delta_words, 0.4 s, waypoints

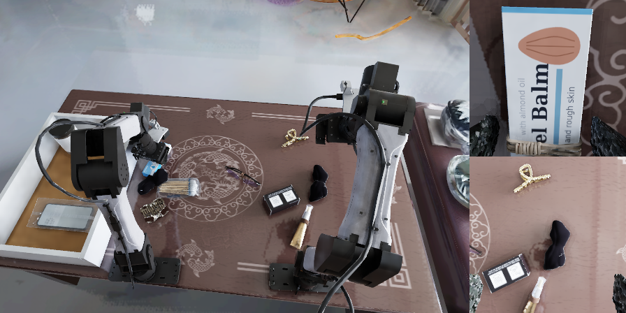R 255 545 427, 4 87 49, 100 0 -7, 94. L -290 837 549, 6 99 15, 95 -1 -32, 67. Camera 858, -1 83 55, 100 1 0

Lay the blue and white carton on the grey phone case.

R right 0 L left 2 down 3 ccw 1 close 1
